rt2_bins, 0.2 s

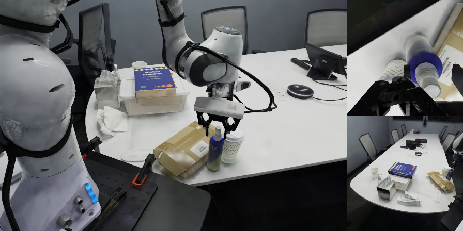R 402 -255 163, 0 -1 -100, -7 100 -1, 55. Camera -231 -366 674, 76 32 -57, 39 -92 0

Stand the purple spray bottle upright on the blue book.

0 128 128 128 128 128 128 95
